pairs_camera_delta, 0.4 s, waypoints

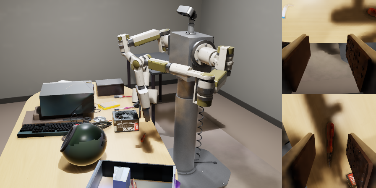R 15 136 1789, -7 100 -2, -98 -6 16, 34. L 30 124 1598, 17 92 35, -17 -32 93, 40. Camera 888, 0 -94 -34

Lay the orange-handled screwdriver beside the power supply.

done
